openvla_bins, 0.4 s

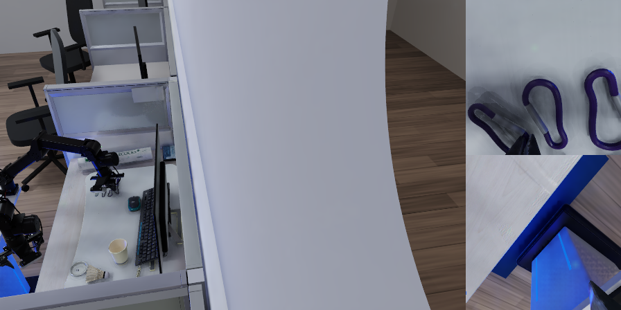R -769 386 1408, -2 80 60, -68 43 -60, 86. L -573 162 1838, 24 79 57, -96 10 27, 4. Camera 1305, 0 -80 -60

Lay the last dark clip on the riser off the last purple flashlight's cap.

128 128 128 128 128 128 255 128 128 128 128 128 128 0
